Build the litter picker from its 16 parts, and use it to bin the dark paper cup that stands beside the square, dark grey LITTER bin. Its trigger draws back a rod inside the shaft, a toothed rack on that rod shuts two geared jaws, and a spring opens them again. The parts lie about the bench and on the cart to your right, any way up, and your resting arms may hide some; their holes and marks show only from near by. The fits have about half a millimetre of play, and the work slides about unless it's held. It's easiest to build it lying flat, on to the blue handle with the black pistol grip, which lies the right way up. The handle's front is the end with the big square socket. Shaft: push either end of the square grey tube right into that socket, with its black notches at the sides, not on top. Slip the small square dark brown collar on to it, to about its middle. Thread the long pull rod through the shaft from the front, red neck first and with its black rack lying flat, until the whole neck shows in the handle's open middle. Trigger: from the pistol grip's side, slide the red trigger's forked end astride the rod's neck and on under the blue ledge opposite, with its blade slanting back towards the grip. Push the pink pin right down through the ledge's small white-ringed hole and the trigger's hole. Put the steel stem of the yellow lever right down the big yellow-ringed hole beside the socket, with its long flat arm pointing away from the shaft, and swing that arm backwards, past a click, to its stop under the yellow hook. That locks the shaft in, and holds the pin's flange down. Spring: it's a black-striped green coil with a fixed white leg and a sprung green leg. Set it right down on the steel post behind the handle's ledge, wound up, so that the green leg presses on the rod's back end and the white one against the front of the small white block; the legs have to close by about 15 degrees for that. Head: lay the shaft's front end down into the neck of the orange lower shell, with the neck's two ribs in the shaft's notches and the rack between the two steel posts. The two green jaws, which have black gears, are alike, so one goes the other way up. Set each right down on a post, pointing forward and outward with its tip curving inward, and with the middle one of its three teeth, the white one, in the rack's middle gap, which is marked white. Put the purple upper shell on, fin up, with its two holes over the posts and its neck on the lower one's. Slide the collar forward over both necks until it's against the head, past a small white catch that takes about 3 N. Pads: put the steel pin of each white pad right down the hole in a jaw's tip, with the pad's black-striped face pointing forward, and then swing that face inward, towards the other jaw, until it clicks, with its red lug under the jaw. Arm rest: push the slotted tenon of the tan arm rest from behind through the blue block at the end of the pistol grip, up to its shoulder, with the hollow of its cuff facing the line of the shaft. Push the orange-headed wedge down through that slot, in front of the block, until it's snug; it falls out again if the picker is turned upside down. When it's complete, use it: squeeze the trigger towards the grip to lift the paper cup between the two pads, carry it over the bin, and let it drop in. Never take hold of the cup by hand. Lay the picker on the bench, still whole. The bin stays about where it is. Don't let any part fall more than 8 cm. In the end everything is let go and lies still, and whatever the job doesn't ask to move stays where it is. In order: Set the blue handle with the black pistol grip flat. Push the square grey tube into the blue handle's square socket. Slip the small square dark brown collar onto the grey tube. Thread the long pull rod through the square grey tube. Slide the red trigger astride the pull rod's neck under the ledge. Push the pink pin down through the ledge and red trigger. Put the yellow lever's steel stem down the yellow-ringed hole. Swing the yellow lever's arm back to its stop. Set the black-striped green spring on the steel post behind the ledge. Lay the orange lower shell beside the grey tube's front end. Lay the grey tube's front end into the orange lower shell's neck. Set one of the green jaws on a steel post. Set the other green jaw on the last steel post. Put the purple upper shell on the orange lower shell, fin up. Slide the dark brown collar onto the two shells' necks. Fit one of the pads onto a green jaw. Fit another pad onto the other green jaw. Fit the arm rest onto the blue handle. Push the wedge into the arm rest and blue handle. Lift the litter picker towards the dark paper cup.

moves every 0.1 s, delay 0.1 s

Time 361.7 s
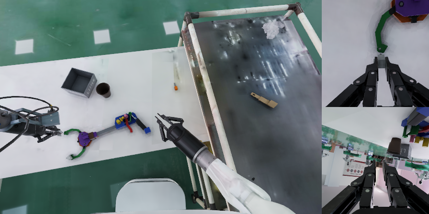C572 R504666296441544567434522428011e591584193 L390689280511599501531498405012e382554236

L502501499
hold
hold
hold
hold
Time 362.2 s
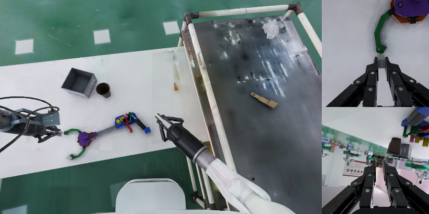C572 R504666296441544567434522428011e591584193 L390689280511599501531498405012e382554236

hold
L502501502499501500490
L505502504499502501490
L504502503
L501503499
L499505499
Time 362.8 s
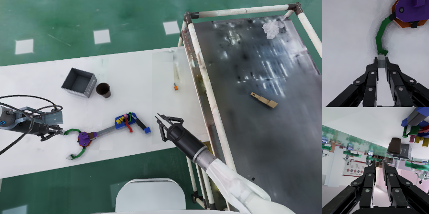C572 R504666296441544567434522428011e591584193 L392690281511599500529497404012e383555238

L499506499
L499506499
L500504499
L502504499
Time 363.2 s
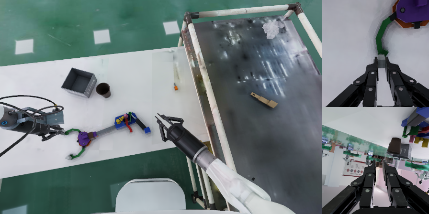C572 R504666296441544567434522428011e591584193 L392691281511599500529497404012e384556238

L502503499
L500500500
hold
hold
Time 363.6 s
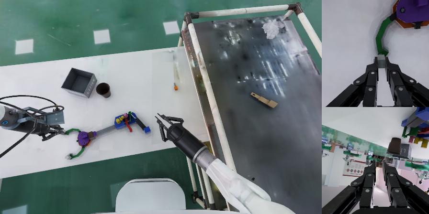C572 R504666296441544567434522428011e591584193 L392692281511599500529497404011e384556239

hold
hold
hold
L500498499
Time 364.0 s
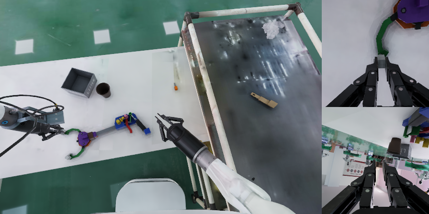C572 R504666296441544567434522428011e591584193 L392691282511599500529497404012e384556239

L500495499
L499493498
L497494496
L497496496
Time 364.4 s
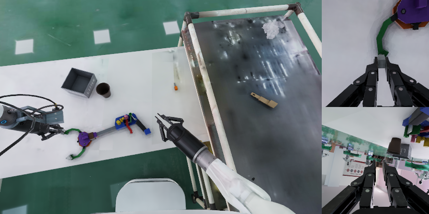C572 R504666296441544567434522428011e591584193 L392690282511599501529497404012e384555238

L497498496
L498500497
L497500497
L498500498
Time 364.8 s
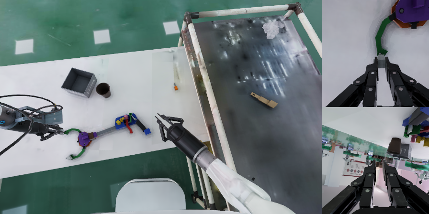C572 R504666296441544567434522428011e591584193 L392689281511599500529497404012e383555238

L498500498
L498500498
L498500498
hold
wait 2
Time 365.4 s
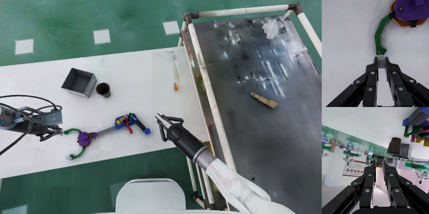C572 R504666296441544567434522428011e591584193 L392689281511599500529497404012e383554238

hold
L499502500501503500490
L498505499501505499490
L498506501
L501506503
L505504504
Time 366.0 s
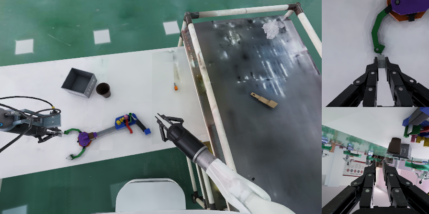C572 R504666296441544567434522428011e591584193 L390691279511599500525497403012e383555238

L505503504
L504503504
L504503504
L504502503
